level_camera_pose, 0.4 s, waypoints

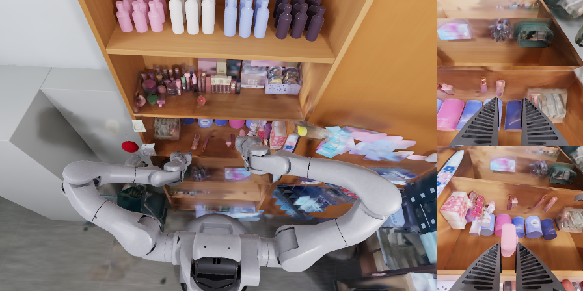R 127 926 610, -6 69 72, -100 0 -8, 27. L -161 1147 653, 3 70 71, -100 0 4, 43. Camera 1270, 2 85 52, 100 -2 0
R532732403494569572400500492027 L460787413503570571400500504043

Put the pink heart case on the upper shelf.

R526707410485567573402500480021 L460787413503570571400500505045
